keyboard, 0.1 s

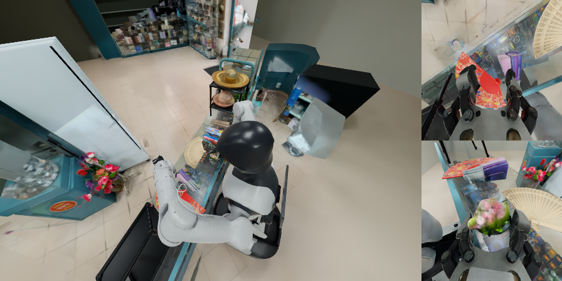R 3 963 531, -79 28 -55, -57 0 82, 83. L -309 883 359, -20 94 28, 81 -1 58, 60. Camera 1041, -1 80 60, 100 1 0

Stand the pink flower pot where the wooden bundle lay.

R> x33
